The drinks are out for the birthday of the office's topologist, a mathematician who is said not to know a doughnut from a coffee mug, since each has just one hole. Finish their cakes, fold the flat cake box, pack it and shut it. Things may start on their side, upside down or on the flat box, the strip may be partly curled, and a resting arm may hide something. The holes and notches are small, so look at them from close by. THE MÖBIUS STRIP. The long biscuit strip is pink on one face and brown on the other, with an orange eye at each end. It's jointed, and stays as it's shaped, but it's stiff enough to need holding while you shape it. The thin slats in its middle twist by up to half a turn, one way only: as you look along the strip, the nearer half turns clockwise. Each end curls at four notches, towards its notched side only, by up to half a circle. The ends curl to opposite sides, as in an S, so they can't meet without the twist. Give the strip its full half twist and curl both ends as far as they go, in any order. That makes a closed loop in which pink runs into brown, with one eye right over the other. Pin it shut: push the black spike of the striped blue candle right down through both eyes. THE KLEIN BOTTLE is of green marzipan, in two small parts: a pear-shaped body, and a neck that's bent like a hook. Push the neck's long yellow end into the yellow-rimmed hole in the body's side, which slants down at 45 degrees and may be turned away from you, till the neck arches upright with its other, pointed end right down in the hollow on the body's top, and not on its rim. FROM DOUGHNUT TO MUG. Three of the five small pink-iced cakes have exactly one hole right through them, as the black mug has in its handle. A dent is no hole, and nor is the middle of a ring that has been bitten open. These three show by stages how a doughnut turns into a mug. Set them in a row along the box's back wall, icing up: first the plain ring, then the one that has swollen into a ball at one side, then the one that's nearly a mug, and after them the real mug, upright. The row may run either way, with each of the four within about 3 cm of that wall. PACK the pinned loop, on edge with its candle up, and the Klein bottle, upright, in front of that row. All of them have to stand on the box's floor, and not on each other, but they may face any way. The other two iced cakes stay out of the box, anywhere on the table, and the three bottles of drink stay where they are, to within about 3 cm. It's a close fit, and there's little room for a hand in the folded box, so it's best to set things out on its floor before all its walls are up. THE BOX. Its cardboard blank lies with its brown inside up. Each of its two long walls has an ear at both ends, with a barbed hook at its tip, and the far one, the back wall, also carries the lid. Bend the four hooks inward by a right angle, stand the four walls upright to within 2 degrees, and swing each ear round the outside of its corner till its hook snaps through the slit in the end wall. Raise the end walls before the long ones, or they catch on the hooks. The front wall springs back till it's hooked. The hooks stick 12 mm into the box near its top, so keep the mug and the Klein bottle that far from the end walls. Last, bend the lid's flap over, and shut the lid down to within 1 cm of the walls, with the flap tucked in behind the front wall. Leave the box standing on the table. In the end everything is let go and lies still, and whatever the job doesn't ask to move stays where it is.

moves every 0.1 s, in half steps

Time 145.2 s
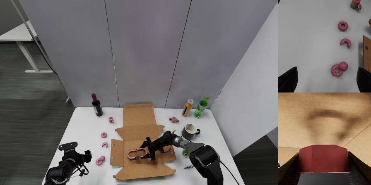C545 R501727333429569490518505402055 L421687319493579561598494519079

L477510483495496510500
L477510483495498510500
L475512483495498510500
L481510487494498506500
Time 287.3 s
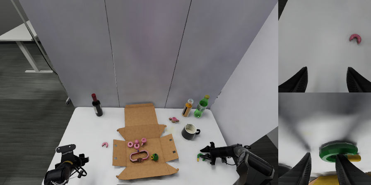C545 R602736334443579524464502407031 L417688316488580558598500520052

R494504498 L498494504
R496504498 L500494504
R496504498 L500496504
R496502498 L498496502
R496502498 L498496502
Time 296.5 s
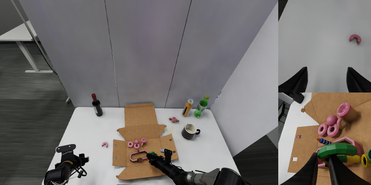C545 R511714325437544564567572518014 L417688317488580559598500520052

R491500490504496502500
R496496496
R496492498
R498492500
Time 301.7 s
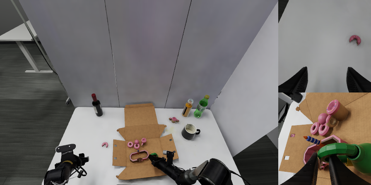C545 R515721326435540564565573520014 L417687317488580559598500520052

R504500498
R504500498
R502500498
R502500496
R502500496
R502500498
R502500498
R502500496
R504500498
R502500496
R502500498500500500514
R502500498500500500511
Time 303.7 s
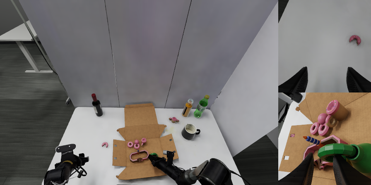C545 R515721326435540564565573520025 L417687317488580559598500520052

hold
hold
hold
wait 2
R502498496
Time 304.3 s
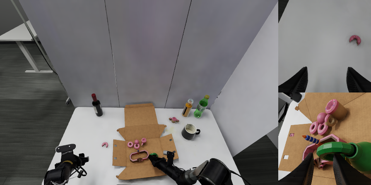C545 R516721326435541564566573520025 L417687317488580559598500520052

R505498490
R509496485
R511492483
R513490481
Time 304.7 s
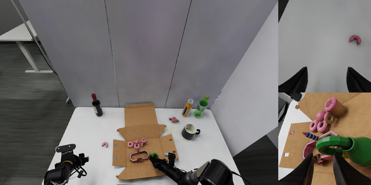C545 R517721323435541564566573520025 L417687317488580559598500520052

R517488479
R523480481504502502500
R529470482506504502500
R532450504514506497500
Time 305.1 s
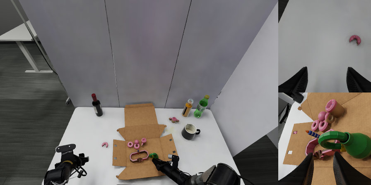C545 R521717320435538566565573521025 L417687317488580559598500520052

R534436526522508495500
R539428556529514486500
R544424578533518480500
R551424593532522472500
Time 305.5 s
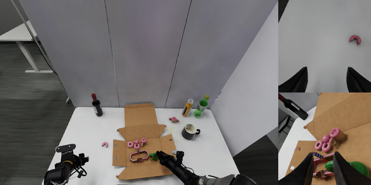C545 R527705329442530576571565528025 L417687317488580559598500520052

R558428599528524466500
R561446591520522463500
R561460581512520463500
R556470565508516467500
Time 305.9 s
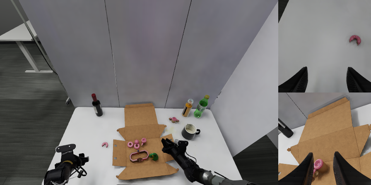C545 R537696343458530585584548525025 L417687317488580559598500520052

R558476561504514468500
R562480561502514466500
R557484555498512468500
R561490553494510466500
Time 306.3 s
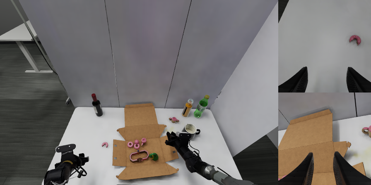C545 R546693352470536589593532519025 L417687317488580559598500520052

R567496554490508465500
R559498547490506469500
R563508543486504467500
R566518542480502465500
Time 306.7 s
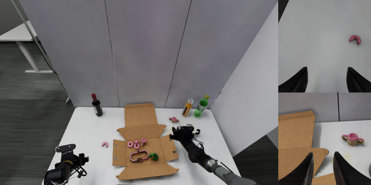C545 R556693359481544588598515514025 L417687317488580559598500520052

R558518535480500471500
R560524531476496471500
R566530528472492470500
R555528523476492473500
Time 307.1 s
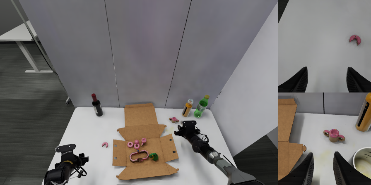C545 R567696364488557581599502514025 L417687317488580559598500520052

R557532519475486475500
R565536518473482476500
R551528515477484481500
R549530509475478487500
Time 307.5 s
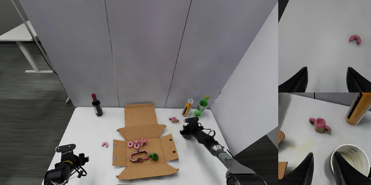C545 R577701367490568572597491522025 L417687317488580559598500520052

R552534507473472487500
R560540505471462490500
R554538501474462495500
R536528498482468499500
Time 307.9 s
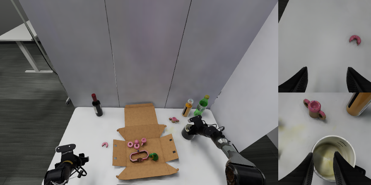C545 R586707368483579559591490539025 L417687317488580559598500520052

R526522495486470503500
R522516495490472505500
R522514495492474506500
R518512497494478506500
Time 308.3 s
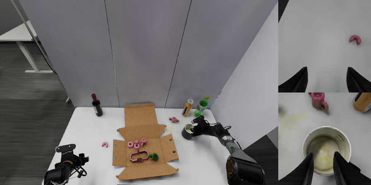C545 R591710367474581552585494552025 L417687317488580559598500520052

R510508497494484504500
R506506498496484506500
R506506498496484506500
R510508495496484506500
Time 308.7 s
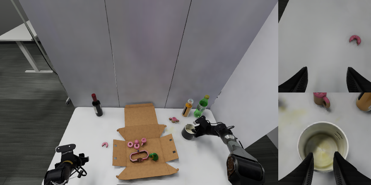C545 R593711367470582549582495558025 L417687317488580559598500520052

R510508495496484508500
R508504496496486506500
R502502498498490506500
R498498500498494504500
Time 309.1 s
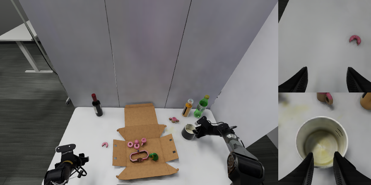C545 R595713366466582546578497562025 L417687317488580559598500520052

hold
hold
hold
hold
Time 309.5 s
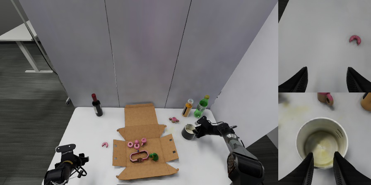C545 R595712366465582546578498563025 L417687317488580559598500520052

hold
hold
hold
hold
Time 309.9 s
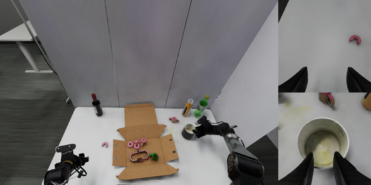C545 R594712366464582545577499563025 L417687317488580559598500520052

hold
R500500500500500500540
R500500500500500500540
R500500500500500500540
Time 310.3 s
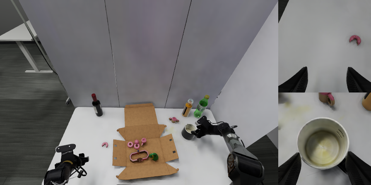C545 R594712366464582545577499563065 L417687317488580559598500520052

R500500500500500500540
R500500500500500500529
R500500500500500500512
hold
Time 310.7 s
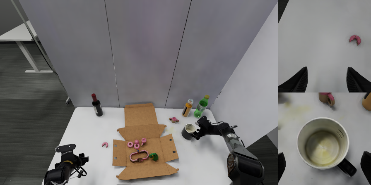C545 R594712366464582545577499563099 L417687317488580559598500520052

hold
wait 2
R492512506
R487524515
R481534521
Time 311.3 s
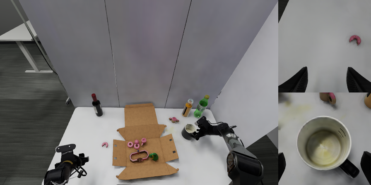C545 R594715366463582544577501563099 L417687317488580559598500520052

R479534523502498500500
R481528523
R485522521
R489518519
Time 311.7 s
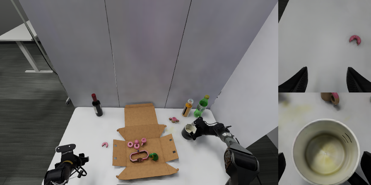C545 R591720369462582544577502564099 L417687317488580559598500520052

R491514517
R491514515
R491512515
R489512515
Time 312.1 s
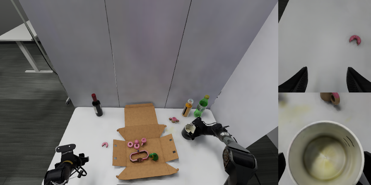C545 R590722370462582544577502564099 L417687317488580559598500520052

R491510513
R493506510
R496502508
R496500506
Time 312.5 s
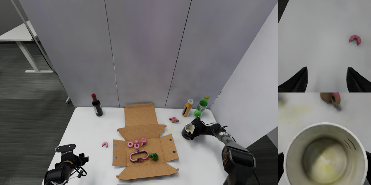C545 R590723371462582544577501564099 L417687317488580559598500520052

R496498506
R496498506
R496498506
R496498504
R496500504
R496500504
R496500504
R496500504
R496500504
R498500504
hold
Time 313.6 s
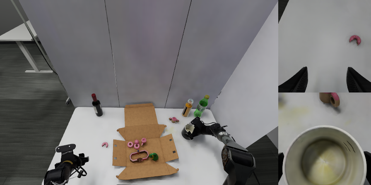C545 R589723372463581545577500564099 L417687317488580559598500520052

hold
R500500500500498500491
R498500500500498500491
R500500500500498500482
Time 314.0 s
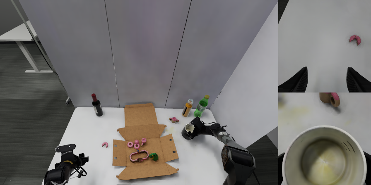C545 R589723372463581545577500564089 L417687317488580559598500520052

R500500500502500498482
R500500500502500498482
R500500500500500500491
R500500498500500500491
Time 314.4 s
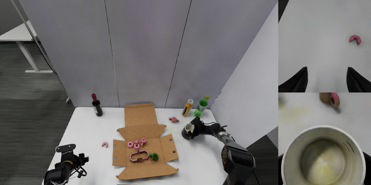C545 R589723372463581545577500564087 L417687317488580559598500520052

R498500498500500500491
R498500498
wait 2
R498478498
R500458498
R492430500498502500490
R488404505
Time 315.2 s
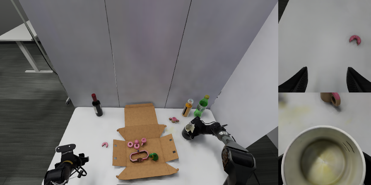C545 R589721371463583543577501564087 L417687317488580559598500520052

R460388508498510496490
R436388508494518494490
R420410505490524495490
R418430501490528495490
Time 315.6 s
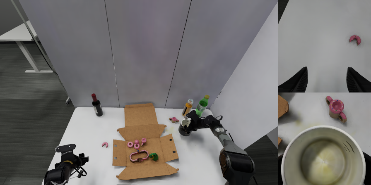C545 R578708372469586540582503558087 L417687317488580559598500520052

R422442498490530495490
R426448498494534494490
R426448498498536494490
R430450498502536494490
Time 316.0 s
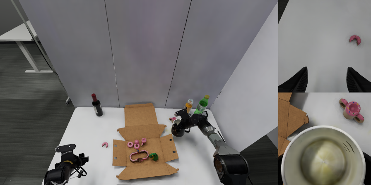C545 R564705370478591536590504544087 L417687317488580559598500520052

R432454494504538494490
R429458490508538496490
R437460490510536495490
R437466484512536497490
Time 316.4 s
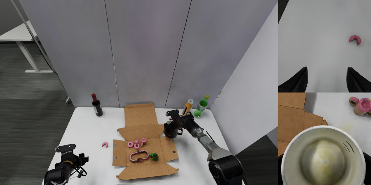C545 R550703366489592538596501526087 L417687317488580559598500520052

R437474478514538497490
R441478475514536497490
R440484473518534499490
R440488471520534501490
